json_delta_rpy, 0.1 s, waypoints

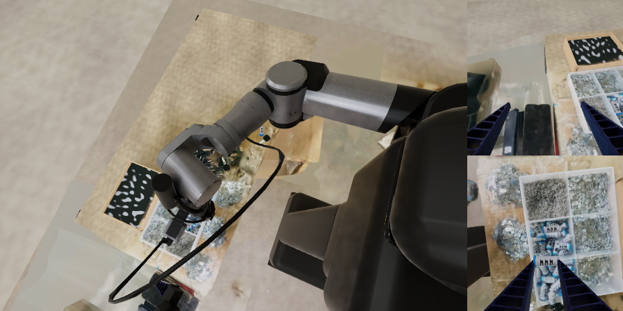R 398 89 84, 1 32 -95, 100 -9 -2, 35. L 412 326 158, 80 -11 -59, -13 -99 1, 103. Camera 272 68 761, 12 -27 -96, -93 -38 -1

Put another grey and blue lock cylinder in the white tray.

{"right": {"position": {"x": 13.9, "y": 22.3, "z": -13.2}, "rotation": {"roll": 1.0, "pitch": -0.7, "yaw": 5.4}, "grip": 0.21}, "left": {"position": {"x": 0.4, "y": 0.0, "z": 0.8}, "rotation": {"roll": 0.0, "pitch": 0.1, "yaw": 0.0}}}
